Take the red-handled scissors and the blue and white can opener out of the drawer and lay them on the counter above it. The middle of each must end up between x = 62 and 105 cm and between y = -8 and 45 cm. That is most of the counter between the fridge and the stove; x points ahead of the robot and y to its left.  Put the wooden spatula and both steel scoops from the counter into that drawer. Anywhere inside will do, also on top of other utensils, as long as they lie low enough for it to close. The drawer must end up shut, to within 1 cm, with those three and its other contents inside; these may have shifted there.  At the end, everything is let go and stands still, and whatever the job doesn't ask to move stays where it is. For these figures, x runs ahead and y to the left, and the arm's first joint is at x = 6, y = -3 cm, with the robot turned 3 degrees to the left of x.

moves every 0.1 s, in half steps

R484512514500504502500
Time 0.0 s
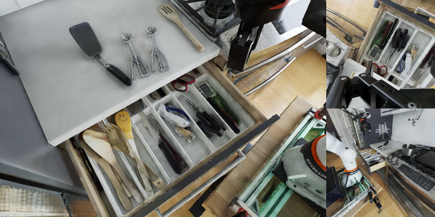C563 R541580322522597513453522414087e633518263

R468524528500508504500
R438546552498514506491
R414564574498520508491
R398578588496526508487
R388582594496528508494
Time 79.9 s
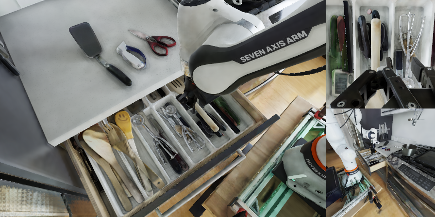C563 R527650323512598482418500443034e603514290

R514488338504502502493
R510490344506502504488
R504490348506502506494
R500490350506504508489
R498490348506504508494
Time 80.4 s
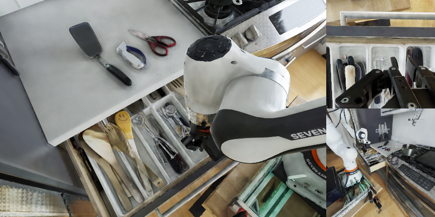C563 R528649291512598484418501443018e613513278

R496490348508504508488
R494492348506502508493
R492492354506502506489
R492494362504502506495
R488512384504502506492
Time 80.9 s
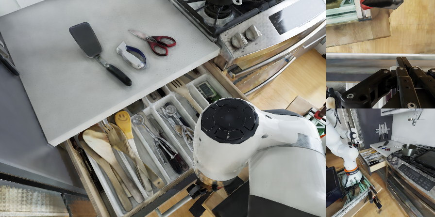C563 R529648264510599488418502443003e620514272

R484528400504502508500
R480560430506502510500
R478592454508502510500
R480612476508502508500
R480622490508502506500
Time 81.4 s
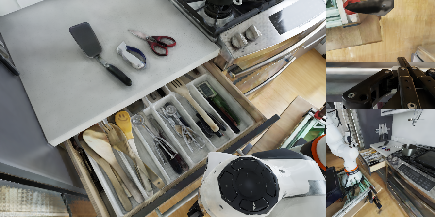C563 R528659256502600499417501444000e612514273

R480608490502502504500
R478594484498502502500
R480568476492502502500
R478546470490502502500
R476524472490502500500
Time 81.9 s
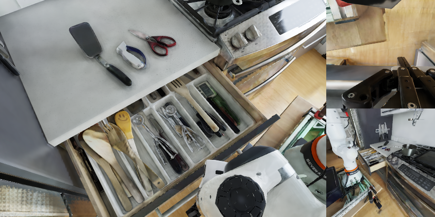C563 R529673258501600503417502444000e592516282

R474510476492502500500
R472502478492502502500
R474500480494502502500
R476500482494500502500
R476500482494500502500
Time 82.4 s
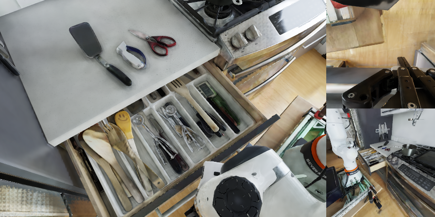C563 R527674257500600502417502444000e590517284

R480500484494500502500
R486502488
R494502494
hold
hold
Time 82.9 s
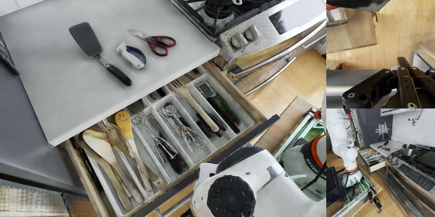C563 R525674255500600500417500444000e587518286

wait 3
R498498508
R494498514
R490498518
R486498522
R484498524
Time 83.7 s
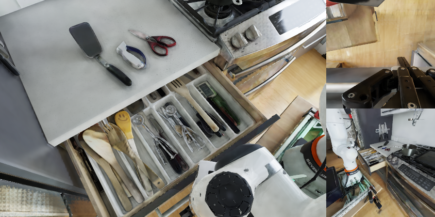C563 R524674256500600500416500445000e587518287

R484498524
R484500526
R484500528
R480502534
R474502544
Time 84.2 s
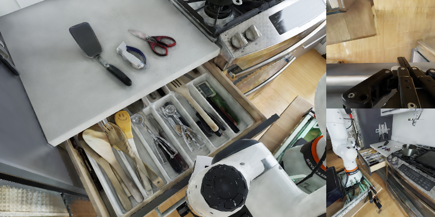C563 R522674259499600500417499445000e587518288

R462502560
R454500572504500500500
R446500588506500502500
R440500596508500502500
R436500602512500504500
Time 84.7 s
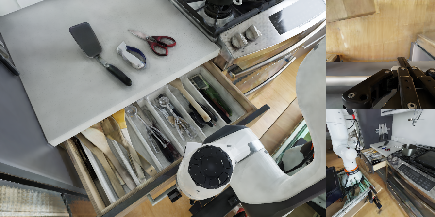C563 R515674270497600502417498444000e584519292

R434500604514500504500
R438500598514502504500
R440500596514502504500
R440500594514502504500
R444498590516502504500
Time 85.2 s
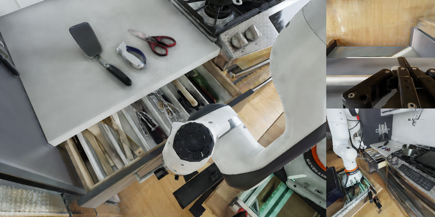C563 R504674285491599508418497443000e580521297

R442498592516504504500
R442498594516504504500
R442498592516504504500
R440498596518504504500
R438498598518502504500
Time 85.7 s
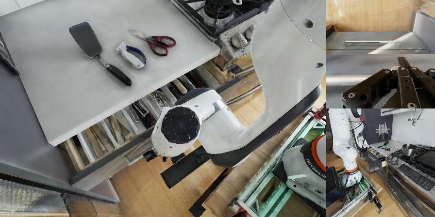C563 R495674299487598514418497443000e577524301

R440498596518502504500
R438498598518504504500
R436498600518504504500
R444498590516504504500
R444496588516504504500
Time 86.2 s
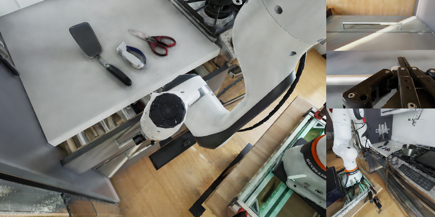C563 R486674314483596521418497443000e573527305

R446496586518504504500
R460498566516502504500
R462498560512502502500
R466498556508502500500
R474498544506502498500
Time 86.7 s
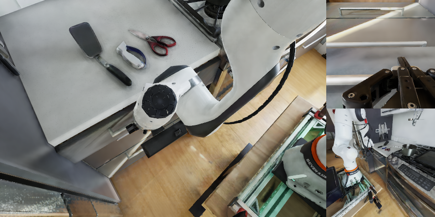C563 R479674323480595526417497444000e570530308

R474498542506500498500
R474498542506500496500
R476498540506500496500
R476498540
R476498538
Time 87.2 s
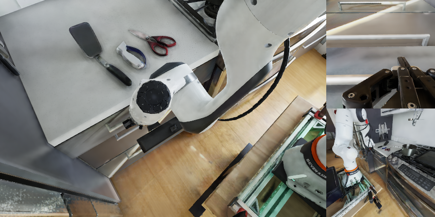C563 R477674327480594527417498445000e568531309

R478498536
R478498536
R480498534
R482498530
R486498526
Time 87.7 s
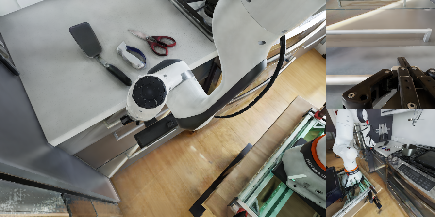C563 R474674330480594528417498445000e568532310

R488498520
R492498518
R492498516
R494498514
R496498512
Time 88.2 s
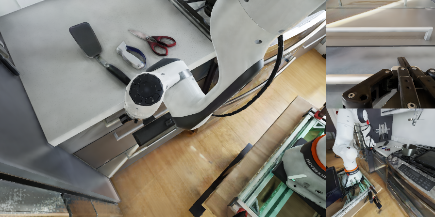C563 R474674331481594528417499444000e567533310

R496498510
R496498510
R496498510
R506492494502500500516
R516488480502500500516
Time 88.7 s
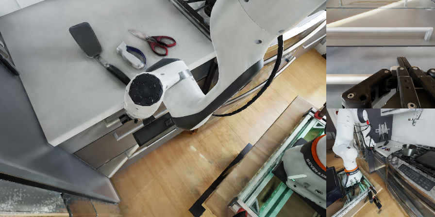C563 R474674331481594528417500444006e567533310

R528476464502500500532
R538466450502500500523
R550456440502502500534
R560452436500504498525
R566446436500504498535
